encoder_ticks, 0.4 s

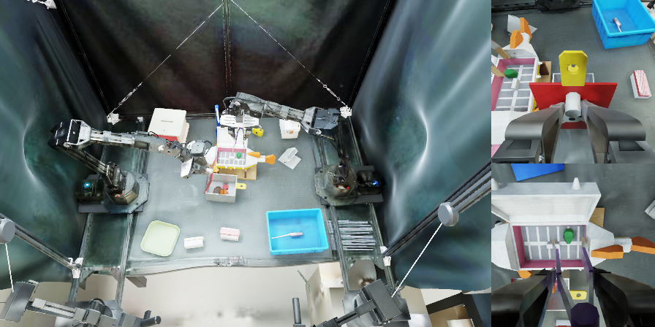R joints -20 19 -22 1 94 77, 140 -40 209, -1 -2 -100, -10 -99 3, 34. L joints 5 -21 43 -21 23 27, 3 94 183, -9 -72 -69, -99 13 0, 18. Camera -690 -14 1340, 53 -3 -85, -4 -100 1
1822,2260,1798,2060,3114,2925,34,2100,1812,2536,1815,2314,2358,18

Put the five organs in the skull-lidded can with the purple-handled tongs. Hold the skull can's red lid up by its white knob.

1820,2277,1779,2060,3119,2923,31,2100,1812,2536,1815,2314,2358,14
